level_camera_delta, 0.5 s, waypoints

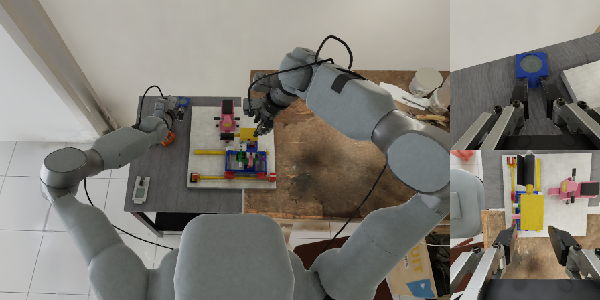R 84 910 474, -23 97 4, 4 -3 100, 45. L -199 1208 725, 18 70 69, 97 0 -25, 15. Camera 1229, -1 91 40, 100 1 0

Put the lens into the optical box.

R500500500500500500501 L479455475489536541485
